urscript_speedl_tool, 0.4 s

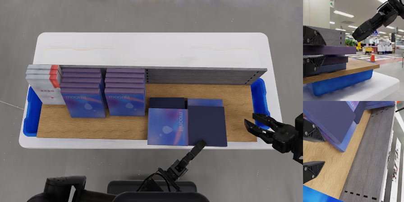R 366 808 183, -50 61 61, 83 13 54, 39. L 187 851 99, 72 5 69, -2 100 -6, 18. Camera 1002, 0 95 30, 100 0 0

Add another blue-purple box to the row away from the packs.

speedl(in_tool([-0.018, -0.100, -0.014, 0.23, 0.10, 0.41]), a=5) # right
rq_move(161) # right
speedl(in_tool([-0.055, -0.075, -0.055, -0.23, 0.09, -0.29]), a=5) # left
rq_move(255) # left
